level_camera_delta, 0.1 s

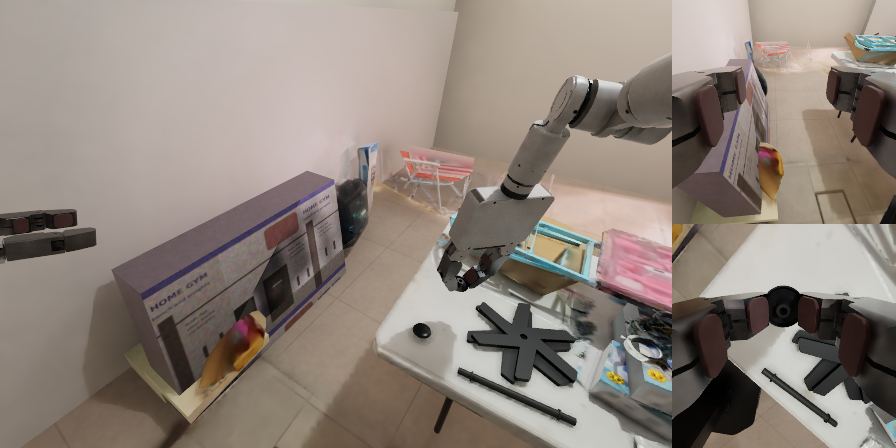R 305 532 559, -5 98 20, 99 1 17, 29. L -517 378 543, 61 30 73, 77 1 -64, 101. Base. Camera 1364, 1 55 83, 100 -2 0

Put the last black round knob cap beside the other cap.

R500498502500500500499 L500500500500500500499 B500500499
